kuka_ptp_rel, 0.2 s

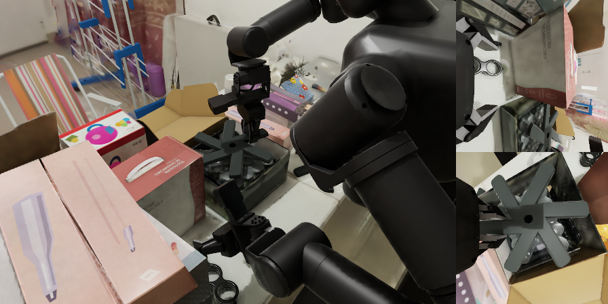R joints -89 -28 105 -95 -103 73 -21, 385 -118 157, 1 -5 -100, 89 -46 3, 36. L joints 56 17 2 -140 10 26 3, 250 224 131, 79 -13 -60, -17 -99 -1, 107. Camera -123 629 830, 48 -60 -64, -78 -62 0

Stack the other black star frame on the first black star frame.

R: PTP_REL {A1 -2.36, A2 -2.34, A3 -0.85, A4 -3.16, A5 -4.74, A6 1.62, A7 -3.24}
R: GRIP(0.0)
